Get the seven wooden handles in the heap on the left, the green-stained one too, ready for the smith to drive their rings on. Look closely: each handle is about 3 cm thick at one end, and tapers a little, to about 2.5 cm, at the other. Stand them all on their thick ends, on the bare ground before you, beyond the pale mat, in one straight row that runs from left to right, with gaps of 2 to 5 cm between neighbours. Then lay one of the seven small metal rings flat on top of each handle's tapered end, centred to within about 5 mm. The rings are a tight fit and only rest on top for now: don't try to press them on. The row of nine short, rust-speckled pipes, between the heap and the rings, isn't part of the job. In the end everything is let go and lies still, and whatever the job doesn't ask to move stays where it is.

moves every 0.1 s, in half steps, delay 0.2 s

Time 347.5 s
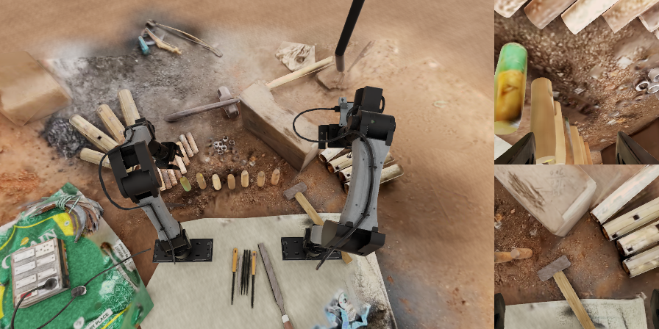C563 R566667359501589545600499499098 L430733376538592506529482594054

L545500581523586543500
L551502579523586543500
L561506578523586543500
L567510578524584541500
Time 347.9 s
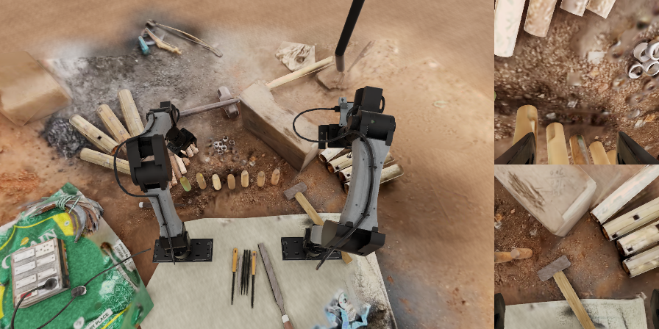C563 R566667359501589545600499499098 L442733389522597504571481568054

L576520575524582541500
L580528571526578540500
L567546552520562533500
L550558537514546527500
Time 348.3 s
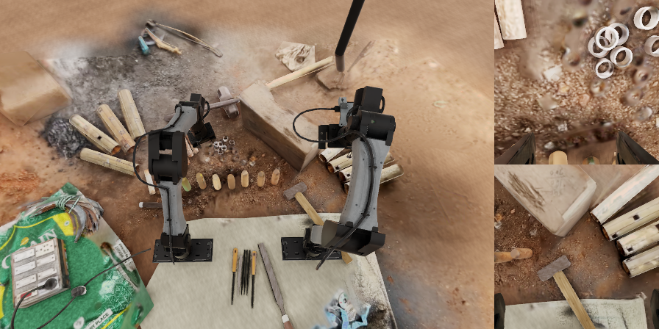C563 R566667359501589545600499499098 L458737399507599509595490529054

L525554522509526519500
L509548511505514514500
L494530502501506510500
L488520499498502508500
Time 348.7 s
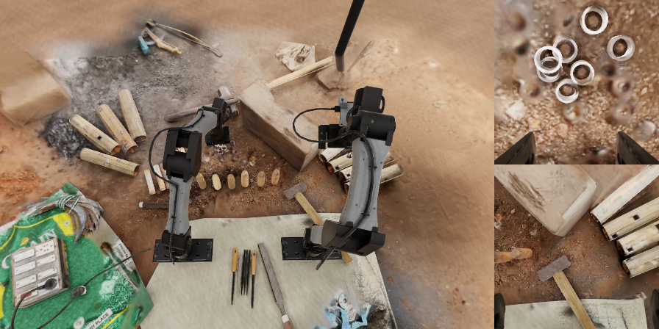C563 R566667359501589545600499499098 L467745404501599516600497509054

L490514499498502506500
L492510502
L492508502
L492506502
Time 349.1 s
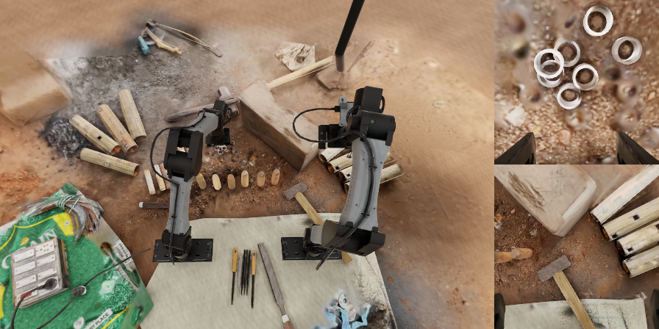C563 R566667359501589545600499499098 L466747404500599515600498509054

L492506502
L494502502
L496500502
hold
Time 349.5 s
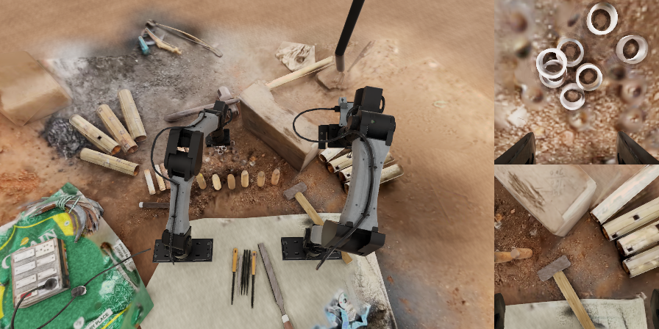C563 R566667359501589545600499499098 L466748403498599515600500508054

hold
hold
L496516502
L492532502
L492558500
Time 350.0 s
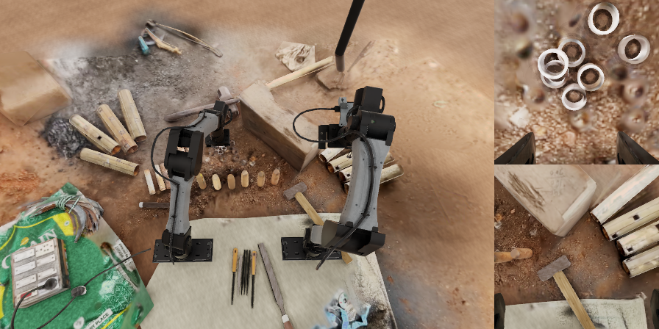C563 R566667359501589545600499499098 L465748404498599515600501508054

L490578491
L489572487
L489556487
L490534491
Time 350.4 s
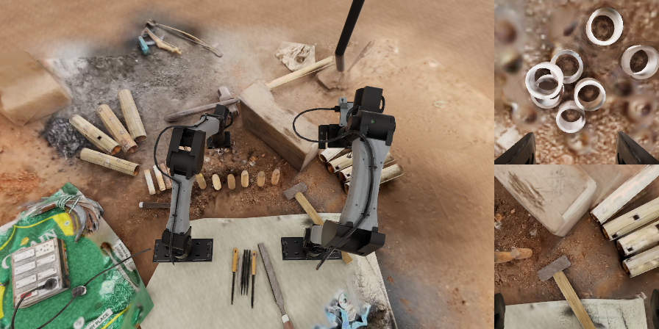C563 R566667359501589545600499499098 L466758405498599516600500507054

L490522495
L490522495
L490522495
L490518495
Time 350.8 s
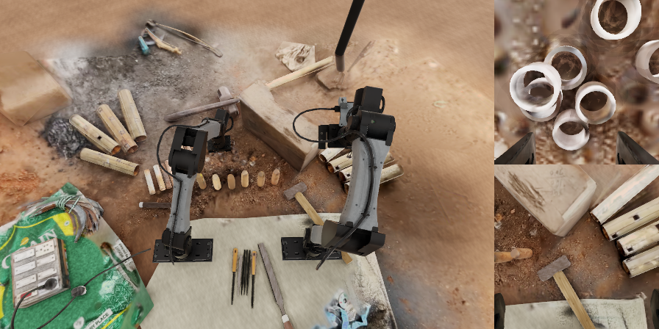C563 R566667359501589545600499499098 L466762405498599516600500507054

L492512498
L492506500
L492504500
L492504500
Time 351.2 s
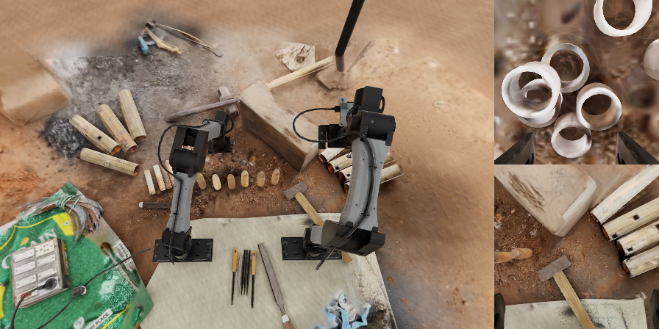C563 R566667359501589545600499499098 L466763404498599515600501507054

L492504500
L492504498
L496504496
L498504496
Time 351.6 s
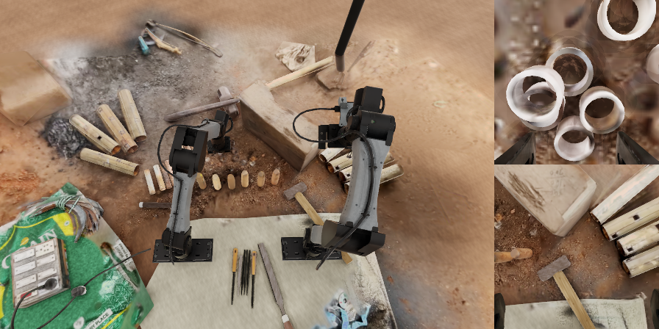C563 R566667359501589545600499499098 L465763405498599516600501507054

L500502496
hold
hold
hold
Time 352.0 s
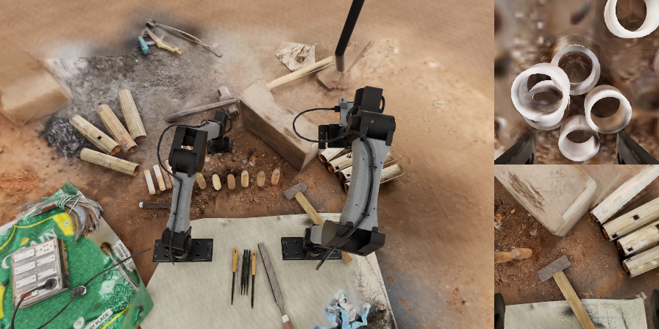C563 R566667359501589545600499499098 L464764404498599515600501508054

hold
L502500502
L502502502
L502502502502498500465
L502502502502498500465
L500502498500498500483
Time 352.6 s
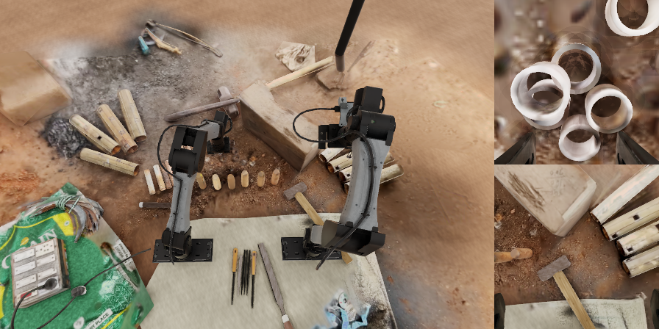C563 R566667359501589545600499499098 L464764404498599516600501508036

L500502498498498500494
L500502498498498500494
L500502498500498500494
L500502498500498500504
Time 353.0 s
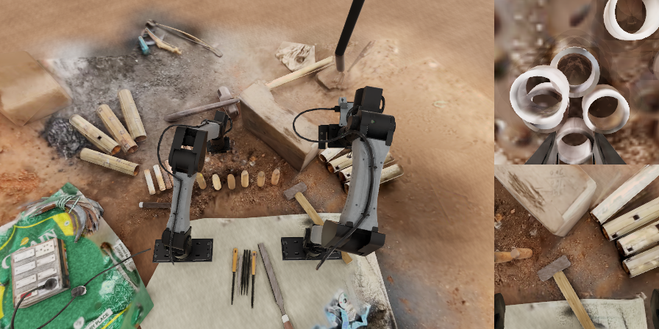C563 R566667359501589545600499499098 L464764404498599516600501508025

hold
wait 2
L502484506
L505466514
L505434518
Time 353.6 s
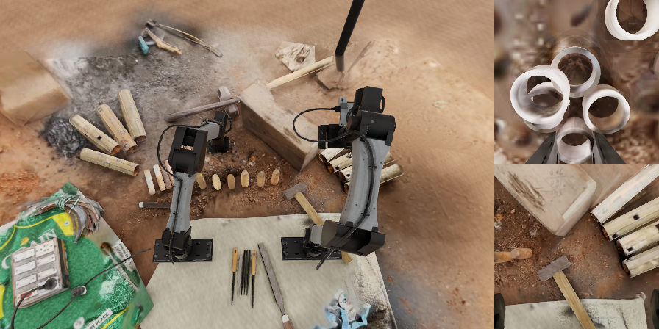C563 R566667359501589545600499499098 L464764404498599516600500508025

L508404529506502498500
L533390524510510497500
L555378519514518497500
L591366512518532493500
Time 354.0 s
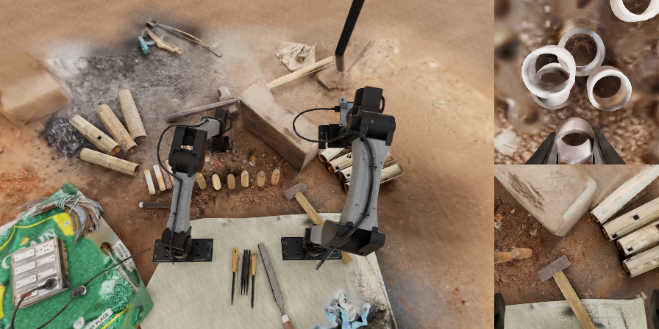C563 R566667359501589545600499499098 L464760401496600507600503508025

L628360504521546491500
L647364487519556491500
L650372473517560489500
L647382461515562489500
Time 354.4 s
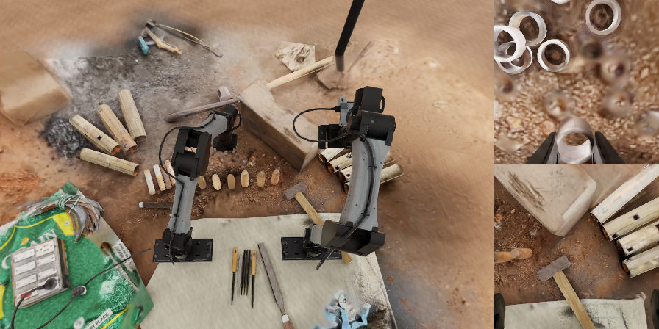C563 R566667359501589545600499499098 L479748397497600508599503491025

L645384455513562487500
L641386446513562487500
L642388438513562485500
L632394430513560485500
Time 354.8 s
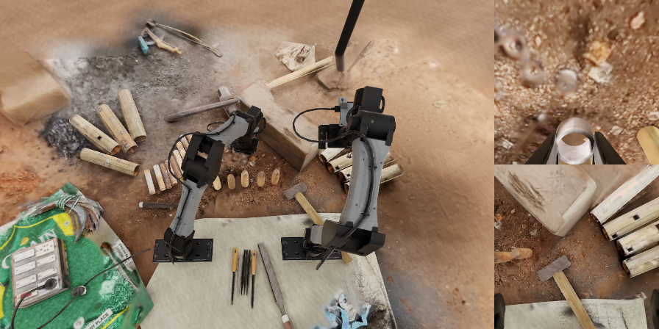C563 R566667359501589545600499499098 L500740387501600506592502461025

L627400425513556483500
L606416430511546483500
L592430437511536485500
L567444456511522487500
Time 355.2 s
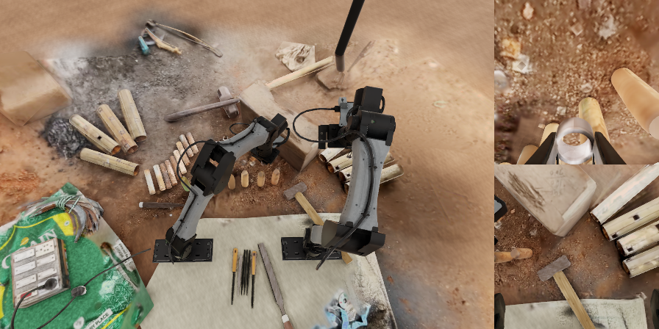C563 R566667359501589545600499499098 L519734373505600505577499436025

L548454469509514487500
L531454486509508487500
L518454495509504489500
L516450499509502489500
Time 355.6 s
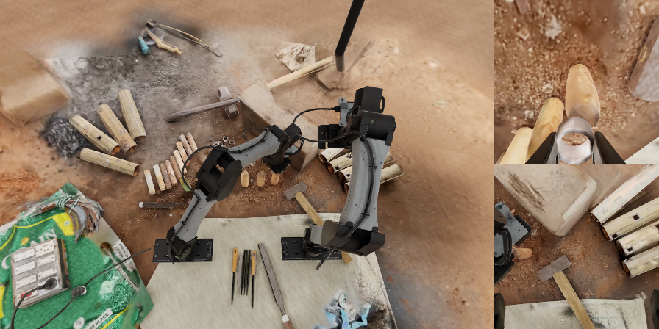C563 R566667359501589545600499499098 L526734366506600505571499429025

L514448501509502489500
L516446501509502489500
L516446501509502489500
L514452501507502488500
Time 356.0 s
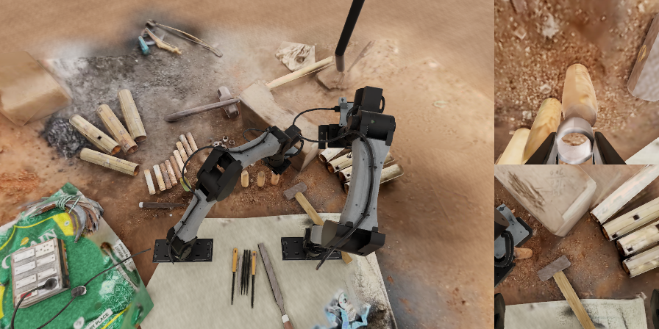C563 R566667359501589545600499499098 L526734366507600505571499430025

L512470501504502492500
L508490500
L504502498
L504502500
